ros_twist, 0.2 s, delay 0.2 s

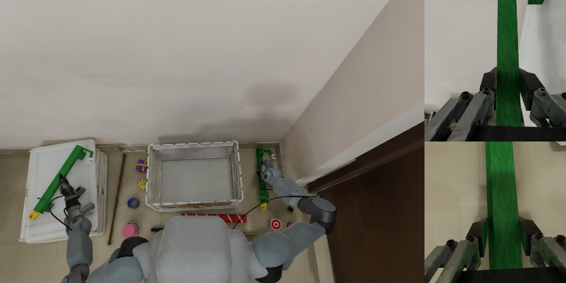R 466 -368 39, 33 0 -94, -2 -100 -1, 36. L 363 754 308, 86 51 1, -1 2 -100, 24. Camera 65 -25 1568, 37 -1 -93, 0 -100 2

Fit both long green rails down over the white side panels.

right_twist: {linear: {x: -0.007, y: -0.001, z: 0.103}, angular: {x: 0.00, y: 0.01, z: 0.02}}
right_gripper: {position: 0.000}
left_twist: {linear: {x: -0.036, y: -0.005, z: 0.137}, angular: {x: -0.09, y: 0.09, z: -0.04}}
left_gripper: {position: 0.000}
